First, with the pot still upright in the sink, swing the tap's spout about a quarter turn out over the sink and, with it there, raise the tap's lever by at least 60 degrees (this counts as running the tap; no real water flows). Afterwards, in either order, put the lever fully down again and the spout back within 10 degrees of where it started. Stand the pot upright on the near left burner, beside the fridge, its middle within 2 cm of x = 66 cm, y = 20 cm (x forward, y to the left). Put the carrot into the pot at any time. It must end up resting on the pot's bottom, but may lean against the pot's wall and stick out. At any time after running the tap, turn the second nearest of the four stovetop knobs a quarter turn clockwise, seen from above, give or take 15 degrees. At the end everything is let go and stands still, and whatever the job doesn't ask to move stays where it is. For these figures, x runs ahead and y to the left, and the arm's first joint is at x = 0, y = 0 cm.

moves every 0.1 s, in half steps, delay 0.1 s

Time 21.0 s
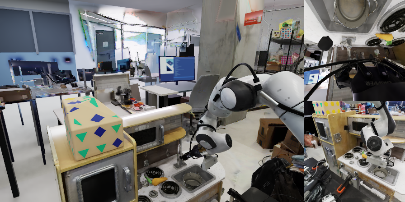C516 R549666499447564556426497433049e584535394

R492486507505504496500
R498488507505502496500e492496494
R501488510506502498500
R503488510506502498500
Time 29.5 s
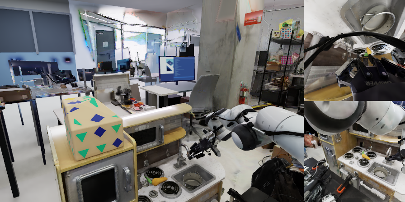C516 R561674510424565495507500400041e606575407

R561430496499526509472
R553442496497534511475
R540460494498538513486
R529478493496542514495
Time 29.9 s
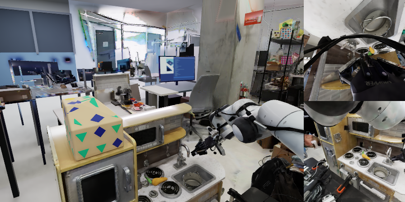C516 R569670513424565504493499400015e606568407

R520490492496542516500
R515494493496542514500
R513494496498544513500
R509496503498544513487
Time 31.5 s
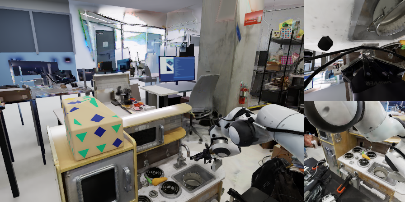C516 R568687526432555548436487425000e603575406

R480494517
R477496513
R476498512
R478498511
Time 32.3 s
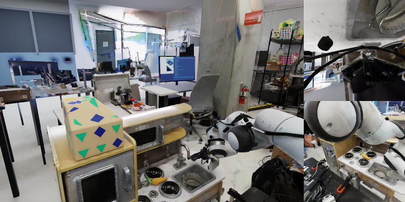C516 R564688529432554549435486425000e602580406

R497490503
R496492501
R497496499
hold
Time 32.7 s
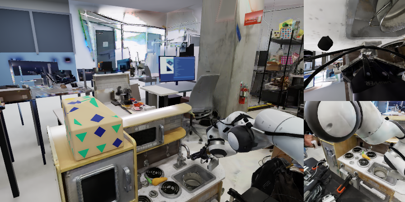C516 R564687529431553550435486425000e602580406

hold
hold
hold
hold
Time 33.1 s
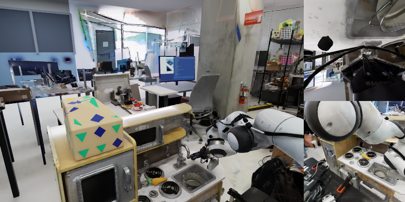C516 R564687529432553550435486425000e602580406

hold
hold
hold
hold
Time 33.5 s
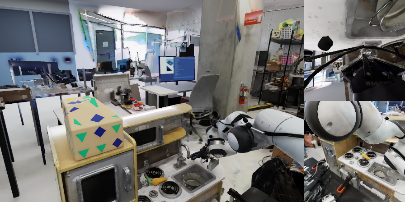C516 R564687529431553550435486425000e602580406

hold
hold
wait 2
R500496500
R500496500
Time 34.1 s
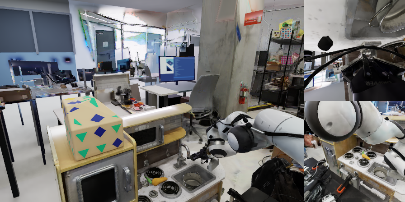C516 R564687529431553549436487425000e602580406

R497500503
R495504504
R492508507
R490510507
R488510508
R488512510
R489512512
R491514513
R491514513
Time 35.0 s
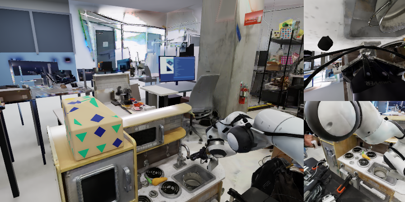C516 R563687529431553549436487424000e601581406

R490516514
R490516514
R490516516
R491514513
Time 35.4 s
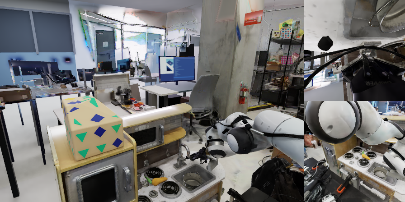C516 R562688529431553549436487424000e601582405

R493514513
R495512512
R495512512
R495508512
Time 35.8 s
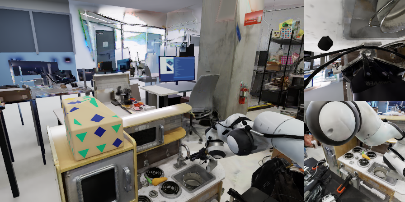C516 R562689529431553549436486424000e601583405

R494500514
R493488517
R493482517
R500500500500500500500
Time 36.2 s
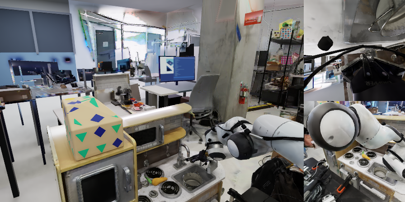C516 R562692529431554549435485425001e602587404

R500500500
hold
hold
R499494503
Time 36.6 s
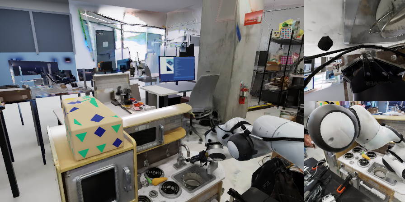C516 R563693528431554549435485425001e602587404

R500490506504500501500
R500488508
R500488508
R500488508
R500488508
R500488508
R500488508
R500488508
R500490506
R497490505
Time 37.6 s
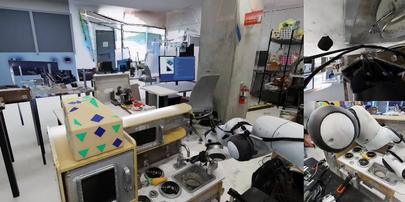C516 R563693529432554549435485425001e602588404

R497490505
R497492503
R497492503
R497492503
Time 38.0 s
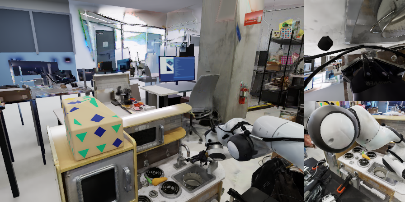C516 R563693529432554549435486425001e602588404

R496494501
R496494501
R496494501
R496494501
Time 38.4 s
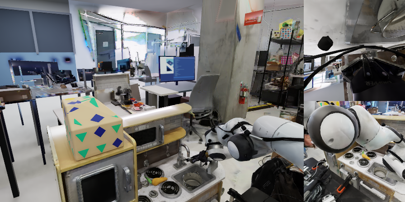C516 R563693529432554549436487425001e602588404

R496494501
R496494501
R496494501
R496494501
R500488500
R501482497
R500476500
R496474501
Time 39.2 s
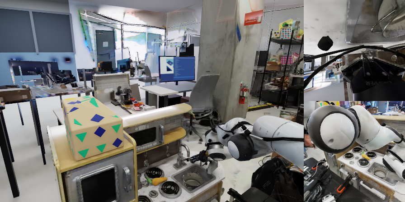C516 R563692530431553550435487425001e602587404

R496478499
R498488494
R503500489
R504510486495500497500
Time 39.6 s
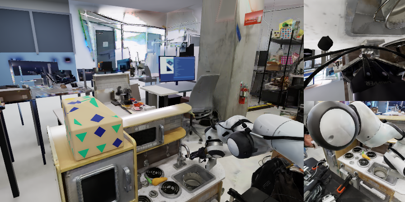C516 R561686532431551551435488425001e602586405

R505516484494500495500
R504518484494500495500
R504518484494500495500
R504520486494500495500
R504520486494500495500
R506520486494500495500
R506520486494500495500
R506520486494500495500
R506520486494500495500
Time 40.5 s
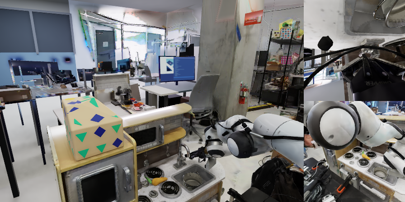C516 R561686532431551551435488425001e602585405

R504518486495500497500
R505514488
R504508492
R502506493
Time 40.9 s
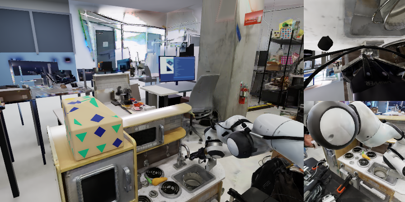C516 R561688531431552551435487425001e601585405

R500506494
R501504496
hold
R498496501
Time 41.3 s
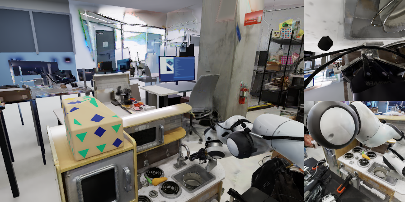C516 R562689531432553550435487425001e601585405

R498494501
R498494501
R498494501
R498494501
R498494501
R498494501
R498498501
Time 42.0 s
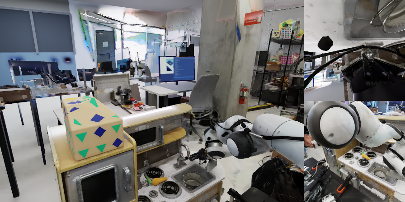C516 R562689530432553550435487425001e601585405

R498500501
R499502498
R501506497
R501508496
R503510495
R503512495
R504514492
R504514492
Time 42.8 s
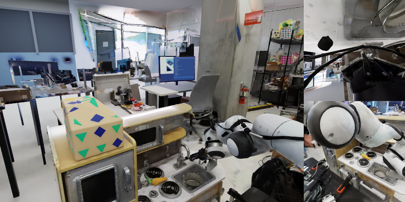C516 R562689530432553550435487425001e601585405

R505516494
R505514494
R505514494
R505514496
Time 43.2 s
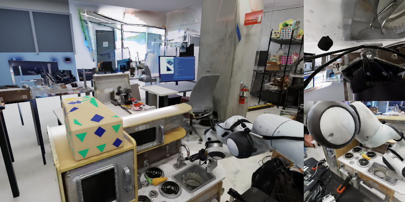C516 R562690530432554550435486425001e601585405

R503512497
R504510499
R504508499
R504508499
R504508499
R503508501
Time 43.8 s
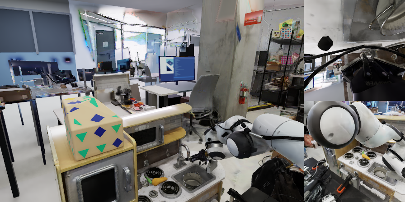C516 R562691529432554549435486425001e601585405

R503506501
R503504503
R502500506
R502496508
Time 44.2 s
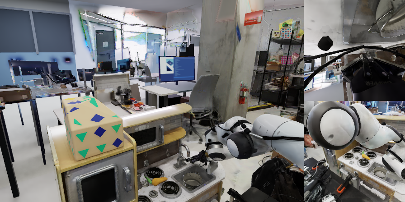C516 R562692528432554549435486425001e601586405

R500494508
R498494507
R497498505
hold
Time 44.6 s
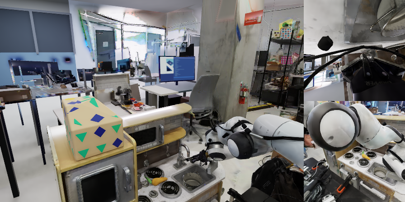C516 R563692529431553550435487425001e602586405

hold
hold
hold
hold
